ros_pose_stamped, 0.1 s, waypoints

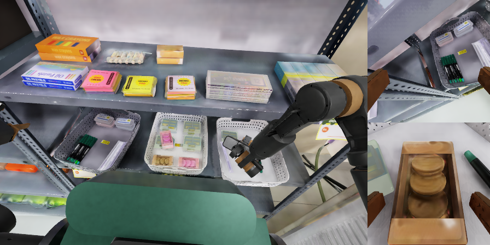R 495 -284 27, 60 -38 -70, -53 -85 -1, 71. L 293 456 344, 79 0 -61, -33 -85 -42, 72. Camera -15 -17 697, 69 2 -72, 7 -100 4
right_pose: {position: {x: 0.4950, y: -0.2840, z: 0.0269}, orientation: {x: 0.886, y: -0.258, z: 0.371, w: 0.105}}
right_gripper: {position: 0.0710}
left_pose: {position: {x: 0.2928, y: 0.4560, z: 0.3443}, orientation: {x: -0.862, y: 0.250, z: -0.424, w: 0.122}}
left_gripper: {position: 0.0720}

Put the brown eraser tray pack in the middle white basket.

right_pose: {position: {x: 0.4961, y: -0.2851, z: 0.0208}, orientation: {x: 0.886, y: -0.259, z: 0.371, w: 0.105}}
right_gripper: {position: 0.0717}
left_pose: {position: {x: 0.2927, y: 0.4545, z: 0.3459}, orientation: {x: -0.861, y: 0.250, z: -0.425, w: 0.122}}
